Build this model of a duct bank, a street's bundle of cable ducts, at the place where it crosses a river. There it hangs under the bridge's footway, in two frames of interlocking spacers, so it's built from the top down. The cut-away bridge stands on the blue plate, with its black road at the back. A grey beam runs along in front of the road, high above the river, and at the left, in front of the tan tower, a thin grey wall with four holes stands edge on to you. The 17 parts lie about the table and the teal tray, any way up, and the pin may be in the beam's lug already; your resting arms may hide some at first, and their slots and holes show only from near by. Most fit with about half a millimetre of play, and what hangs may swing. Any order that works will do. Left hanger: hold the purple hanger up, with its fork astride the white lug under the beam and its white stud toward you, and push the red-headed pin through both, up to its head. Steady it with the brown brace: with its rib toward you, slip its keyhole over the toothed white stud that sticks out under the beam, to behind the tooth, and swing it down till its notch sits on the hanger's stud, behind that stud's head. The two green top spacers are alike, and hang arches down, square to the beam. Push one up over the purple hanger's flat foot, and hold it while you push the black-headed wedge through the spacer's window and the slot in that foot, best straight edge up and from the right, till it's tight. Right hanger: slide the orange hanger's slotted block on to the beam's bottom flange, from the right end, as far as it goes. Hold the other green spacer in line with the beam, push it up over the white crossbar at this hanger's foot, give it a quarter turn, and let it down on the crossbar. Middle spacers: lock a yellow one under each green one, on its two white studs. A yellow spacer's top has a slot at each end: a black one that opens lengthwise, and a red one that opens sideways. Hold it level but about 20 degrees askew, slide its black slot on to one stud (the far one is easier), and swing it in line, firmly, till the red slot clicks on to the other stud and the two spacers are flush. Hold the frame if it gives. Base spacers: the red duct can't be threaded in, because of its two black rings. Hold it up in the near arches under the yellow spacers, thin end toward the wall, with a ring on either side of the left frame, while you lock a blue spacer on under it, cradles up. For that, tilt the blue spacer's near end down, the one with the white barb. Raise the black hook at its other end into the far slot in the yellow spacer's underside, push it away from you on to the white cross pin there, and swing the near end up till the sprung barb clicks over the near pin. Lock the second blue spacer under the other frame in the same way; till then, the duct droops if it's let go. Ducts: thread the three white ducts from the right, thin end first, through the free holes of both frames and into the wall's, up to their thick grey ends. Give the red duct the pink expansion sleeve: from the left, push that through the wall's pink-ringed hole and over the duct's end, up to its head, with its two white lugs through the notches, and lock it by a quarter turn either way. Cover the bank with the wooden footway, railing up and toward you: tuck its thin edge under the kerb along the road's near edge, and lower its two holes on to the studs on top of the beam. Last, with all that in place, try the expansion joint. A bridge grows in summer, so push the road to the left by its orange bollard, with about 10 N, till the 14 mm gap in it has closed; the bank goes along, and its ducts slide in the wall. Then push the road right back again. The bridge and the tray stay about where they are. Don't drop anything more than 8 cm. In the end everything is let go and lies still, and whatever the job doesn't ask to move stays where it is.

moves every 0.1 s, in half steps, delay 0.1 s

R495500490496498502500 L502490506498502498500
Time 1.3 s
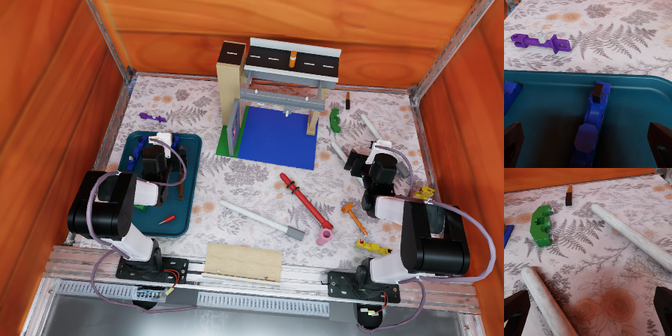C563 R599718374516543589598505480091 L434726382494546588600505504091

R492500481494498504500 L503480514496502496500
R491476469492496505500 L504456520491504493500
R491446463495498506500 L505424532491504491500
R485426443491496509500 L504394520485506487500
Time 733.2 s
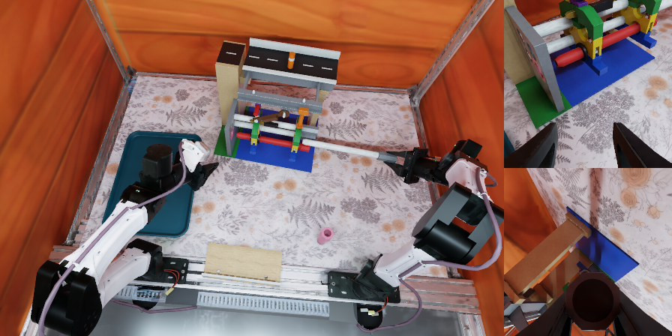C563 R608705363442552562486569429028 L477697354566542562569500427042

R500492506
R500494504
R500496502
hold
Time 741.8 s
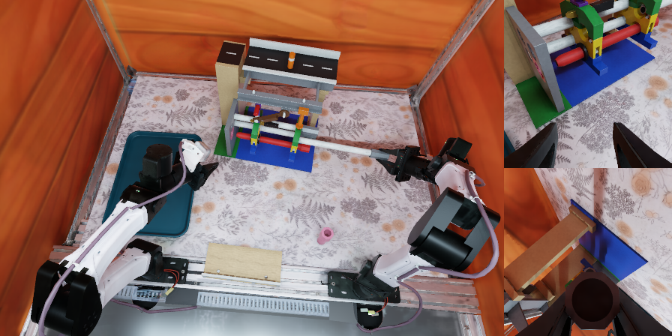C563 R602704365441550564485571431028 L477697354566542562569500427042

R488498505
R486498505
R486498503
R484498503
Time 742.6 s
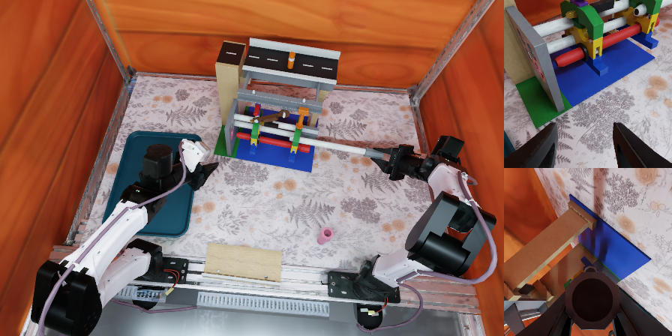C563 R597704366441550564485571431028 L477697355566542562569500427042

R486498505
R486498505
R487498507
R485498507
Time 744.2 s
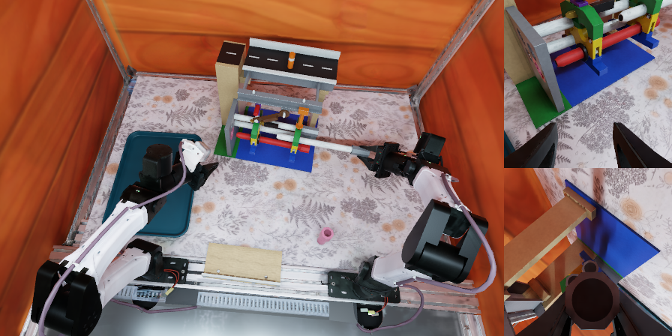C563 R587704367441550563485570430028 L477697355566542562569500427042

R489498509
R489498509
R489496507
R487496507
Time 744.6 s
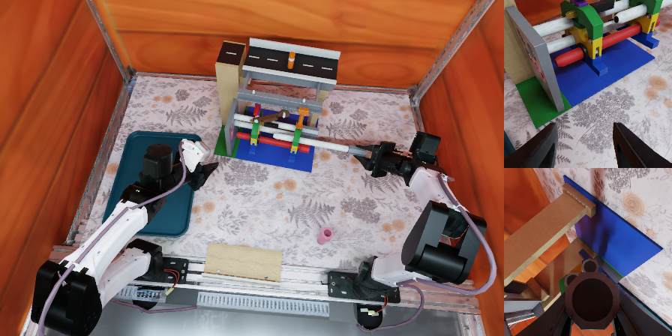C563 R585704368441550563485570430028 L477697355566542562569500427042

R489496507
R489496509
R487498509
R485496509
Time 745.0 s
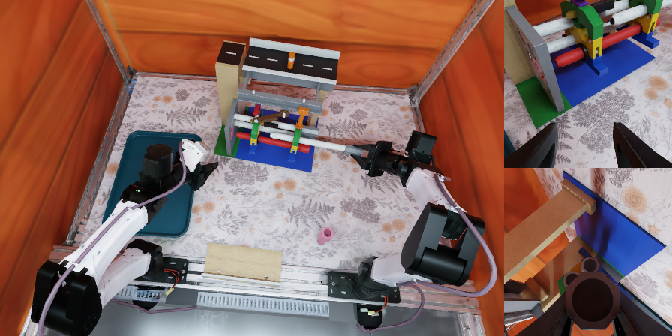C563 R582704368441550563485570430028 L477697355566542562569500427042

R489496509
R489496509
R489496509
R487496509
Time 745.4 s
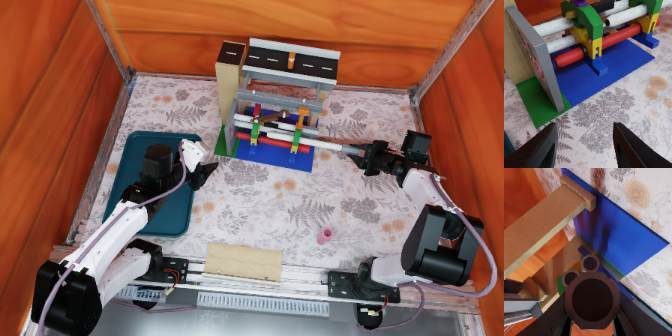C563 R580704369441551563485570430028 L477697355566542562569500427042

R489496509
R489496509
R487496509
R491496509
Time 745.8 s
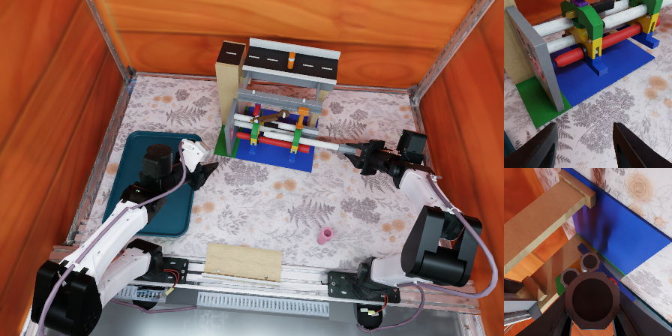C563 R577704369441551563485570430028 L477697355566542562569500427042

R497496508
R501498508
R502498506
R502498506
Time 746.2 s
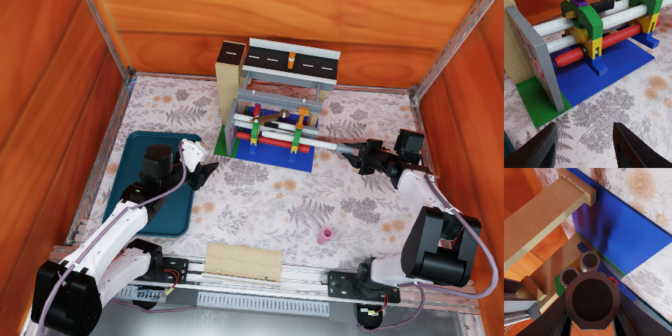C563 R576704370441550563485570430028 L477697355566542562569500427042

R502498506
R502498504
R502498504
hold
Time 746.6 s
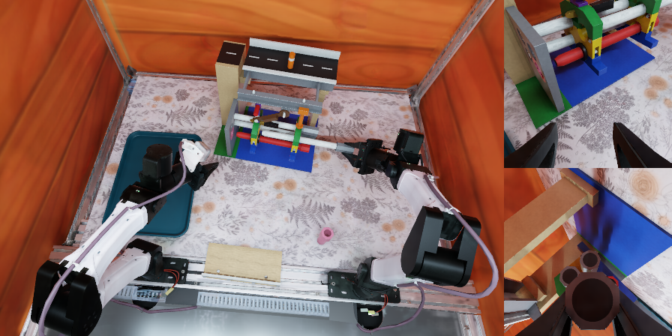C563 R576704370442550564485571431028 L477697355566542562569500427042

hold
R500500502
R498500502
R496506502498500500490
R494510502
R492516503494500500490
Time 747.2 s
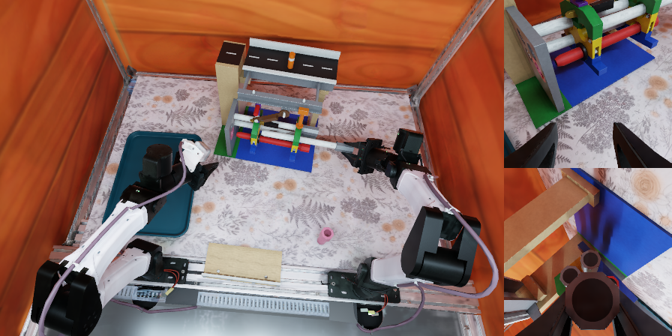C563 R576704370442550564486571431028 L477697355566542562569500427042

R492510503
R492506503496502500490
R492500503498502500490
R490500503
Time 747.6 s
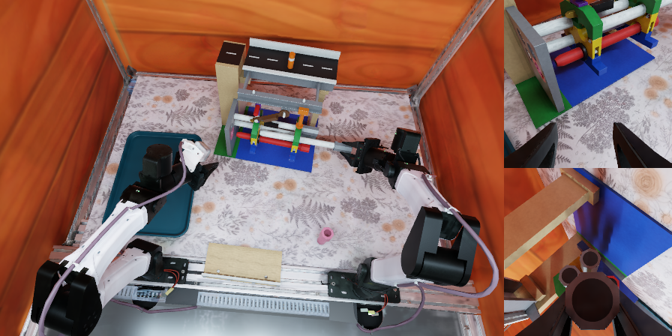C563 R574704371442550564486571431028 L477697355566542562569500427042

R488502503
R488502503
R488502503
R486502503
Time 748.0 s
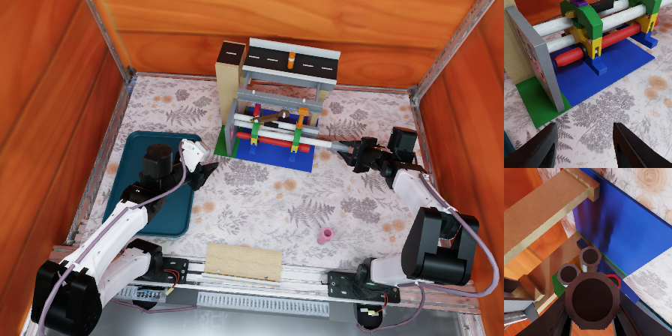C563 R572704371442551563486571431028 L477697355566542562569500427042

R484502503
R488502503
R488502503
R488502501
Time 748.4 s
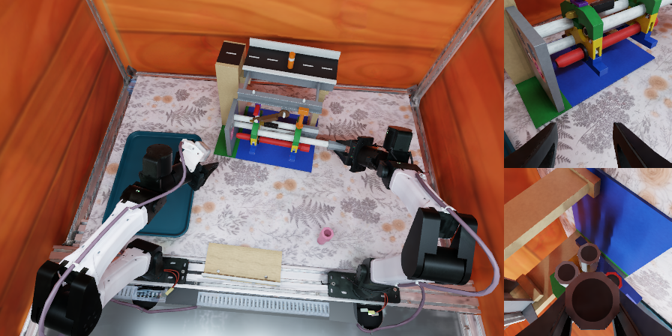C563 R570704372442551564486571431028 L477697355566542562569500427042

R484500503
R488500501
R488504503
R488508503
